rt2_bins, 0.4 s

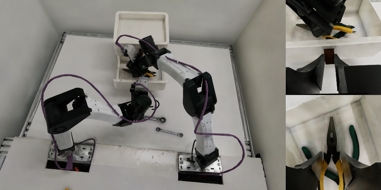R 416 44 122, 20 64 -74, 96 -29 1, 41. L 316 8 139, 99 1 -17, 1 -100 0, 18. Camera -123 -25 896, 46 2 -89, 8 -100 2

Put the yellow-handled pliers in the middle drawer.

0 128 129 129 129 128 129 97 128 128 128 128 128 128 255
